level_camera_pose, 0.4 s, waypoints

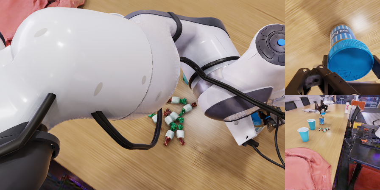R 267 757 317, 20 97 10, -43 -1 90, 72. Camera 921, 0 91 42, 100 0 0
R567689329520597510457499590072

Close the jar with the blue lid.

R570690331518598509457500590032
